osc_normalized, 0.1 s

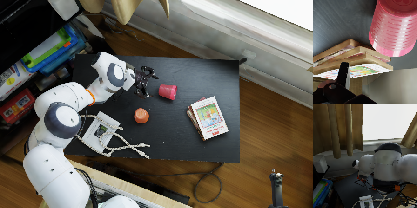R 569 68 125, 7 -73 -68, 100 8 2, 88. Camera 244 -82 1485, 18 8 -98, 35 -94 -2

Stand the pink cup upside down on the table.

[0.010, -0.001, -0.021, 0.004, 0.002, -0.003, -0.99]
